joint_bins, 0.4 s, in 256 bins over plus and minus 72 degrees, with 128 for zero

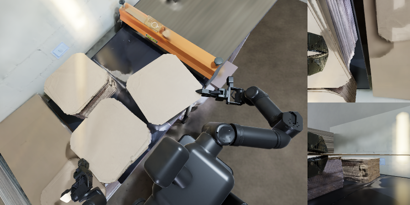R joints 68 -34 -50 -102 -117 55 47, 216 -419 272, 86 51 -1, -1 0 -100, 4. L joints 26 72 19 -136 158 -31 49, 475 361 270, 69 -8 -72, 72 -7 69, 0. Camera 75 -52 1259, 30 -13 -95, -74 -66 -14

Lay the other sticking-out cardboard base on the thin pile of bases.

133 136 126 102 117 124 111 0 161 83 174 129 121 197 119 31
